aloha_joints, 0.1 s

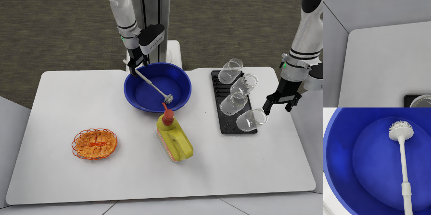R joints 65 98 -153 -90 62 69 36, 263 -52 115, 6 8 -100, 77 -64 -1, 60. L joints -38 -98 78 63 -19 -75 -2, 485 426 179, 40 23 -89, 8 -97 -21, 61. Camera 648 13 650, -36 3 -93, 4 100 2
[-0.662, -1.702, 1.367, 1.097, -0.330, -1.308, -0.032, 0.98, 1.133, 1.710, -2.675, -1.565, 1.090, 1.200, 0.626, 0.96]

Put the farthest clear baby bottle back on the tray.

[-0.662, -1.702, 1.367, 1.097, -0.330, -1.308, -0.032, 1.00, 1.157, 1.684, -2.652, -1.602, 1.112, 1.232, 0.640, 0.99]
